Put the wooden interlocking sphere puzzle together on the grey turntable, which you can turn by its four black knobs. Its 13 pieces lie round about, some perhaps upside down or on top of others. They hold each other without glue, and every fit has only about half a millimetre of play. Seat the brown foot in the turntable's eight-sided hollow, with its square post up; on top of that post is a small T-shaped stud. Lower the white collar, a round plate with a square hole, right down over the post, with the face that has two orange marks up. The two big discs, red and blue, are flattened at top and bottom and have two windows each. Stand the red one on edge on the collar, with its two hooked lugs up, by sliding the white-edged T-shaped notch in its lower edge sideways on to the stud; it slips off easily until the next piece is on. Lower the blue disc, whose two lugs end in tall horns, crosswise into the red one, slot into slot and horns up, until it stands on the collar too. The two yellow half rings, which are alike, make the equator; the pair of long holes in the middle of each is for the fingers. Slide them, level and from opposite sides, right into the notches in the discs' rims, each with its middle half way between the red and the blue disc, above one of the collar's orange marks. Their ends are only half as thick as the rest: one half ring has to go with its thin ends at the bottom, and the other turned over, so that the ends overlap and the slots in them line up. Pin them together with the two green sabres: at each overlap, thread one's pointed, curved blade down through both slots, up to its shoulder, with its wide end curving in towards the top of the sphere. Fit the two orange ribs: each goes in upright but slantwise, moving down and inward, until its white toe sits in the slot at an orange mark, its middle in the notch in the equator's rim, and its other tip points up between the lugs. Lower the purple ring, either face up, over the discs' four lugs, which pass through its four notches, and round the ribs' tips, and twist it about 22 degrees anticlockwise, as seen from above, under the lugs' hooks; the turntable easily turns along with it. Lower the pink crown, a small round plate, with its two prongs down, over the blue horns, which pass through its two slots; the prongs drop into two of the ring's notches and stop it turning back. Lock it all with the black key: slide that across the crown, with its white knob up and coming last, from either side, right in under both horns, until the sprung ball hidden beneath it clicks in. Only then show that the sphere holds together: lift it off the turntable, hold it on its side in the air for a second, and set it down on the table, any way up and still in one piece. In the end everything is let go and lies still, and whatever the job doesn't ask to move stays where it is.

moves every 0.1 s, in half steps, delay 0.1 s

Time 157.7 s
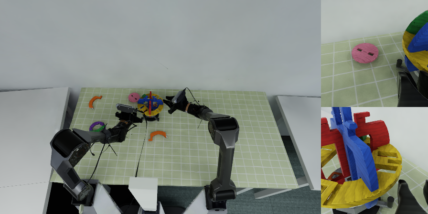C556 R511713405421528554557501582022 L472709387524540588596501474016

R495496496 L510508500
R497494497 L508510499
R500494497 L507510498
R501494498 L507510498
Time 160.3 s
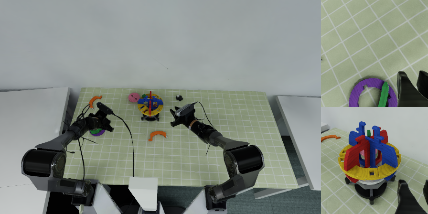C556 R521697375446534577582499557022 L431720371516589542577515439016

R502490460496510499500 L434530474452532507500
R504498480496506499500 L451520478465524502500
R502504491 L463514479473518501500
R501506498 L477510486484510500500
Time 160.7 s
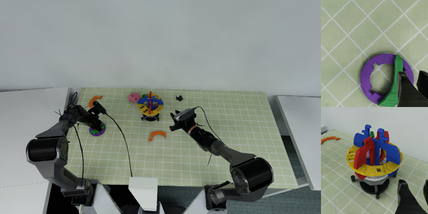C556 R522695372449535579584499555022 L424723369518596523569505427016

R501508498 L485506490492504501500
R501506498 L489504494
R500506500 L491502495
R500504500 L490502497
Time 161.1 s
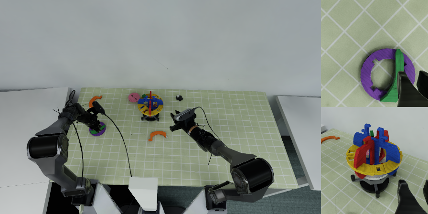C556 R522695372449535579584499554022 L424723368518596520567503426016

L491504495
L493502496
L497502497
hold
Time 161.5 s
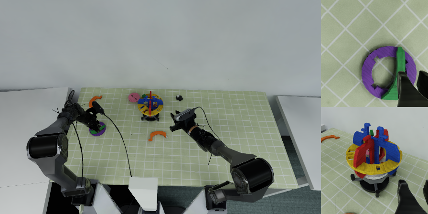C556 R522695372449535579584499554022 L423723368518596520567503426016

hold
hold
L503520503500500500511
L508538506500500500511
L509544508500500500505
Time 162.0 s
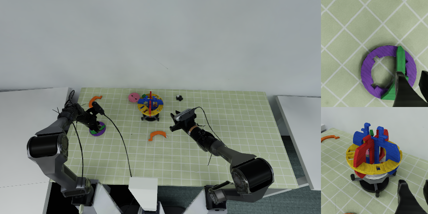C556 R522695371449536579584499554022 L422726368518597518567501426026

L511544509
L514536509
L514534509
L511522506
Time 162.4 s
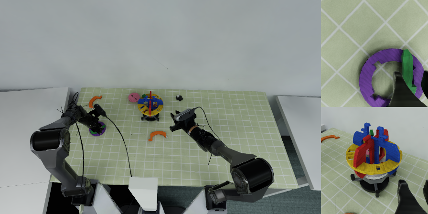C556 R522695371449536579584499554022 L423732369518597518567501426026

L507512504
L507506501
L507504501
L506504499
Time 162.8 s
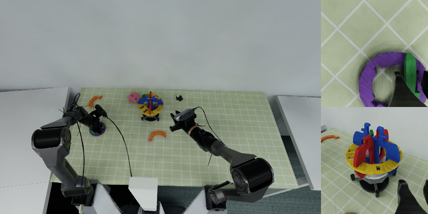C556 R522695371449536579584499554022 L424733369518597518567501426026

L506504499
L506502499
L504502501
hold
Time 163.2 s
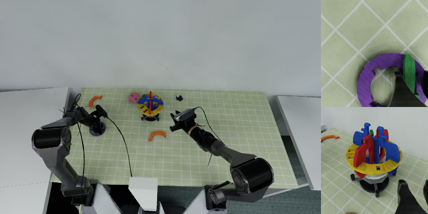C556 R522695371449536579584499554022 L424733369518597519567502426026

hold
hold
hold
L500500500500500500474
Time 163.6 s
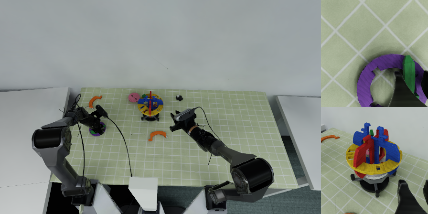C556 R522695371449536579584499554022 L424734369518596519567502426026

L500500500500500500474
L500500500500500500489
L500500500500500500490
L500500500500500500490
L500500500500500500490
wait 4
R497496497505494488500 L500488500
R493492496509490476500 L500478500
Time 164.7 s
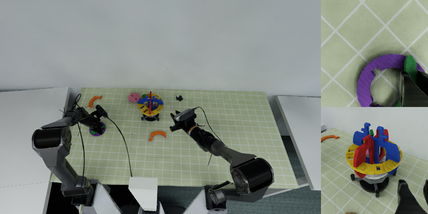C556 R522696371449536578584499555022 L424734369518596519567502426011

R488484493519482458500 L508456499503496497490
R482472490526476446500 L517436504505490494490
R477460486533470439500 L543412507508480484490
R476458485534466434500 L565400512513470475490
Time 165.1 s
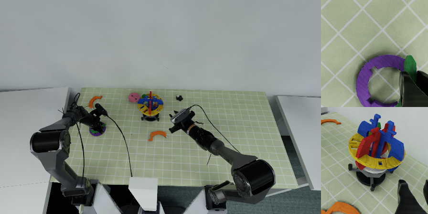C556 R519694370450542576573472563022 L427726369520595522571502429011

R476456482536466431500 L585394513512468466490
R476456482536466431500 L595396514511468462490
R476454482537466430500 L599398512505472460490
R476454482538466433500 L602400512503474459490
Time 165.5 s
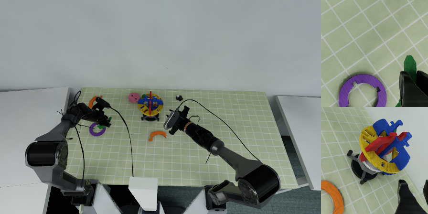C556 R515689368452547574541438566022 L441711372532589533581492442011

R476452482539466431500 L605402512499476457490
R476452482539466431500 L608404511496478455490
R477452484539468431500 L609406510491482454490
R478450482538468433500 L609406510489484454490
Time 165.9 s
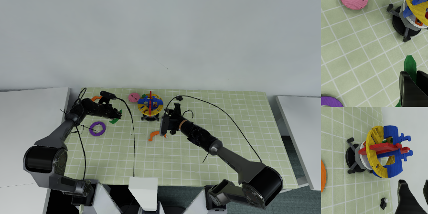C556 R510683365456551574500417556022 L458698374547580537584472453011

R480450483538468433500 L612408509484484453490
R480450483539468431500 L612412509480486452490
R480452483537470430500 L612418509474486453490
R482454485537472430500 L611418507470488452490
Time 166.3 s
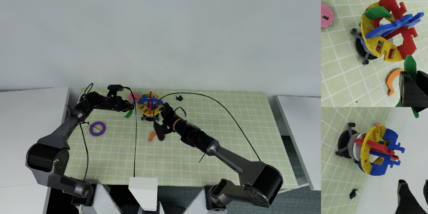C556 R505675362461551577453417531022 L479683377565568534576445465011

R485462487535474433500 L607420506469490453490
R485470490531478435500 L600424505467490455490
R488476493527482442500 L584432505468492460490
R491480495524486449500 L571440502470494464490
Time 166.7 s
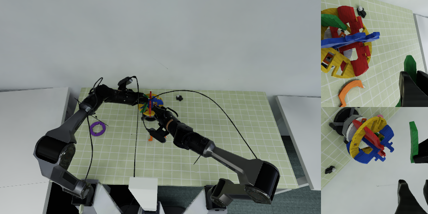C556 R502670361467550580427433512022 L493673379577557529563425480011

R497484497518490463500 L551452501478496474490
R498486499513494472500 L538460498483498480490
R500490500507496482500 L523472498489500488490
R502494501505498491500 L511480496495502493490
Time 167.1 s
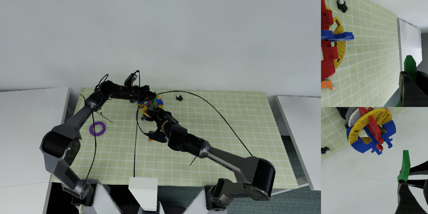C556 R501668360471550582416446504022 L499669380582551526555417491011

R502496501 L507484495
L504486495
L504486495
L504486495
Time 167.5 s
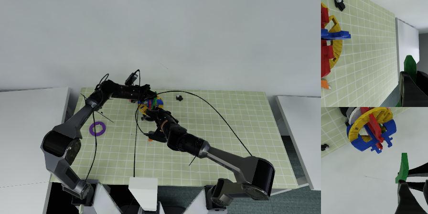C556 R501668360472550582415447503022 L500668380583550525554416491011

L503488497
L501492498
L501496498
hold
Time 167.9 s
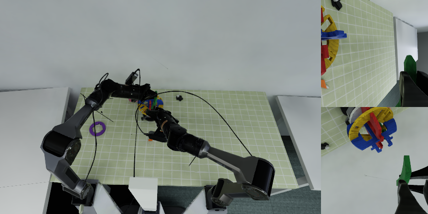C556 R502667360472549582415447502022 L500667379583550525553416490011

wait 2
R496510517501502498500
R489520535503502500500
R486522543
R484520541
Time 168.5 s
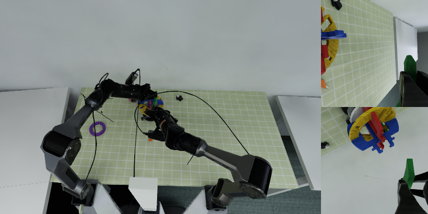C556 R500670364474549583414449503022 L500667379583550525553416490011

R485514534
R487512531
R491506521
R495500512
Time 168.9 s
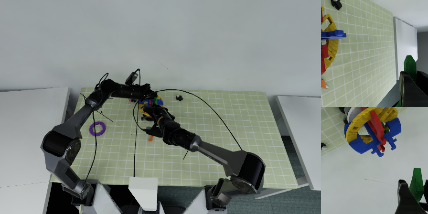C556 R499673369474549583414449503022 L500667379583550525553416490011

R498496506
R499496504
R497496503
R497496503
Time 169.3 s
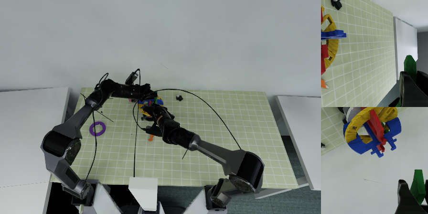C556 R498673369473549583414449502022 L500667379583550525553416490011

hold
hold
hold
R500500500502500501477
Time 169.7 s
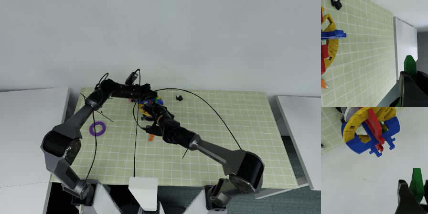C556 R498673369473548583415448502022 L500667379583550525553416490011

R500502500502500501477
R500502500501500498491
R500502500501500498493
R501502498501500498493
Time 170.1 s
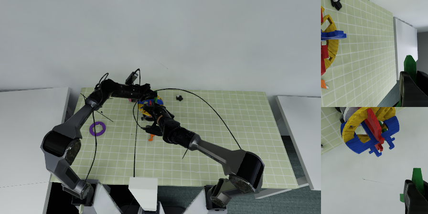C556 R498673369472548584415447502007 L500667379583550525553416490011

R501502498500500500493
hold
hold
hold
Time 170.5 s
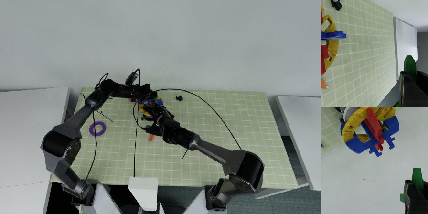C556 R498673369473547584415447502007 L500667379583550525553416490012

hold
L500500500500500500514
L500500500500500500512
L500500500500500500509
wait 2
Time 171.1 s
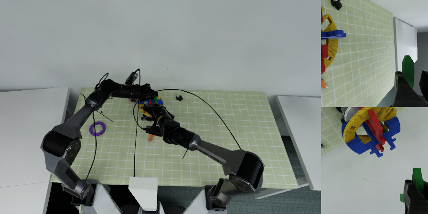C556 R498673369473548583415448502007 L500667379583550525553416491022

hold
L491496498
L483490496
L465482492
L451472488
L442482483506492505500
L441494477511488509500
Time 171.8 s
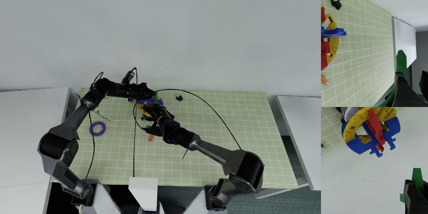C556 R498673369473548583415448502007 L494663376583549525553416490022

R515494482499500502493 L443528468532478521500
R533492463498500506493 L442552470551470532500
R552492444488510524493 L452568473569470542500
R562492435477518541493 L461572475577478548500
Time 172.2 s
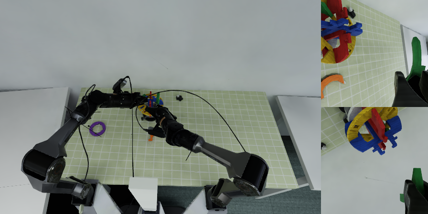C556 R503672365472547583417445503007 L487669369572553545565427481022

R554496444465528554493 L470574480580488551500
R547502456459536559493 L476572482582494552500
R536508470455542561493 L480568483579500552500
R531512481453544560493 L482560485576504550500
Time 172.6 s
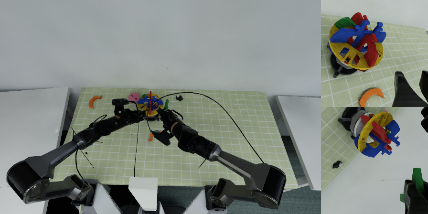C556 R510670357469554578440425527007 L485684363557547567582460459022

R523514491452546559493 L483548486564508542500
R517510496452546559493 L487540487555510537500
R509506502453548557493 L492534488541508529500
R505508507453548557493 L492526491531506523500
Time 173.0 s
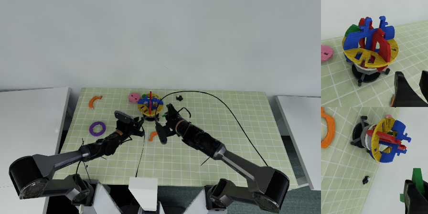C556 R513672356469563571476422558007 L483692359551538577585492447022

R500514513451550556493 L495514496520504514500
R495522519450550554493 L497504500512502507500
R490526525449550552493 L499500502509502505500
R484528531449550552493 L499502502507502504500
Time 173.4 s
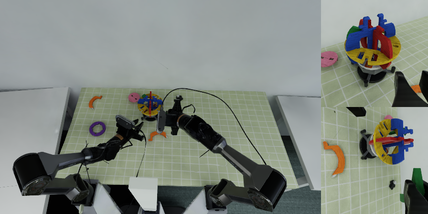C556 R513674359468570563516438577007 L482693358551535579584499446022

R480530540448550550493 L499502502506502505500
R475534546448550550493 L499502502505502504500
R465540562446550549493
R457546576448550548493
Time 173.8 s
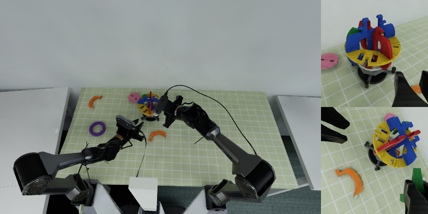C556 R509678367464577553552469580007 L483693358551534579584501445022

R449552590455540538493
R444554596464530530493
R456550578476518519493
R470542558485512511493
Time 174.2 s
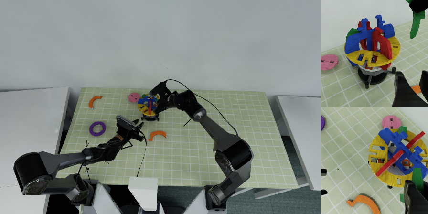C556 R501687382460580544570495571007 L483694358551534579583502445022

R486530533492506506493
R496520517496504505493
R498510509
R498506506
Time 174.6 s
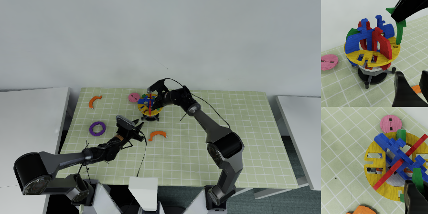C556 R500690386460581543572499570007 L483694358551534579583502445022

R497508503
R497508503
R499510502
R499508502
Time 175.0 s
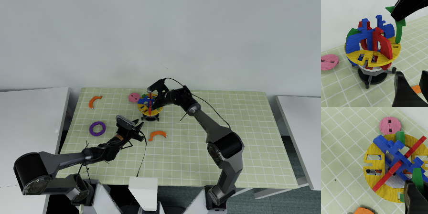C556 R500690386459580543572499569007 L483694358551534579583502445022

R499508502
R499506502
hold
hold
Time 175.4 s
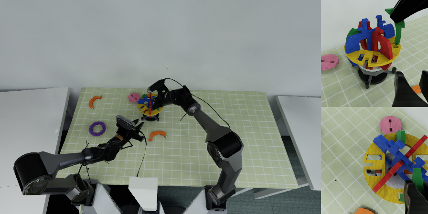C556 R499691386459581543572500569007 L483694358551534579583502445022

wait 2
R500504500
R502506501
R502508501
R499508502500502500493
R499508502
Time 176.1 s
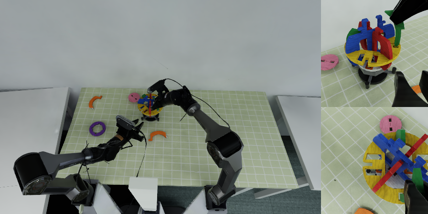C556 R500692386459580543572500569007 L483694358551534579583502445022

R498508499
R498506499
R498506499
R497506500
